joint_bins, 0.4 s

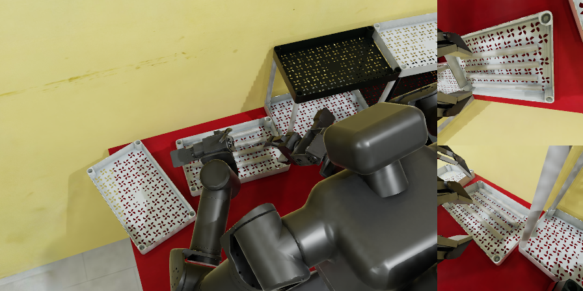R joints -48 -38 99 -130 -125 -68 -54, 365 -40 150, 55 24 -80, -68 -43 -60, 54. L joints -13 24 -32 -110 128 -21 70, 444 76 135, 35 -41 -84, 88 -17 44, 58. Camera -200 431 1375, 46 -23 -86, -45 -89 0

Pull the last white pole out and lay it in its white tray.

128 128 128 128 128 128 128 132 128 129 128 127 128 128 128 143
